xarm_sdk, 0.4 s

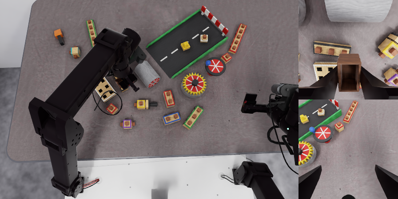R 245 -334 191, 68 -9 -73, -13 -99 0, 92. L 363 117 94, 0 4 -100, -82 -57 -2, 31. Camera 76 32 765, 30 -1 -95, -5 -100 0
right.set_servo_cartesian([245.2, -334.3, 190.8, -180.0, -43.4, -7.6])
right.set_gripper_position(850)
left.set_servo_cartesian([363.1, 116.6, 93.5, -178.9, 2.0, -55.3])
left.set_gripper_position(287)

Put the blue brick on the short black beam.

right.set_servo_cartesian([245.1, -334.3, 190.8, -180.0, -43.4, -7.6])
left.set_servo_cartesian([372.8, 129.3, 64.1, -179.9, 2.6, -62.7])
left.set_gripper_position(0)
